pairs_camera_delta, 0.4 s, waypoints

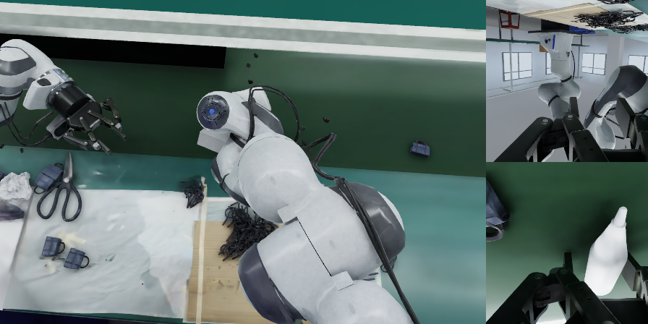R 14 -128 1179, 22 -9 97, -91 -38 17, 51. L -288 -43 984, 74 65 -16, 66 -67 33, 42. Camera 1019, 0 -43 -90

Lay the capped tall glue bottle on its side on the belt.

R: position x=+9 y=-6 z=-2 rotation rx=+0.9 ry=+1.2 rz=-0.1 grip=+5 | L: position x=+0 y=+0 z=+0 rotation rx=-0.1 ry=+0.1 rz=+0.0
